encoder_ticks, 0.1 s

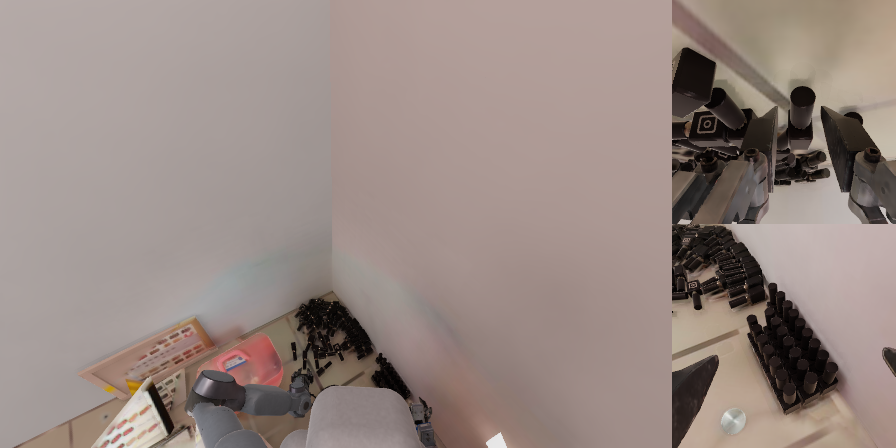R joints -115 71 27 123 12 -14 4, 297 -213 227, 80 11 -59, 15 -99 1, 101. L joints 18 -53 83 -81 81 21 45, 451 192 34, 64 3 -77, -5 100 -1, 28. Camera -50 33 1539, 68 3 -73, 4 -100 0
744,2852,2360,3445,2180,1894,2096,101,2251,1443,2989,1126,2969,2286,2557,28

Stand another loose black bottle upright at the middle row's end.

744,2852,2360,3445,2180,1894,2096,101,2258,1427,2984,1166,2960,2282,2537,28
